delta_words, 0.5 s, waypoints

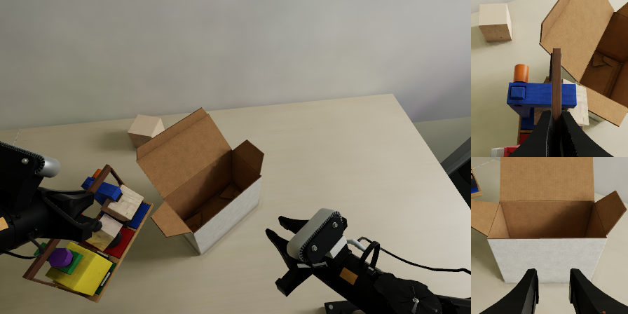R 78 475 170, -61 46 65, 73 1 68, 29. L -249 403 196, 25 72 65, 94 -2 -34, 7. Camera 723, 0 82 57, 100 0 0

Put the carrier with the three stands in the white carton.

R right 0 tipaway 0 open 1 L right 3 up 20 away 4 tipaway 5 cw 1 tipright 1 close 7
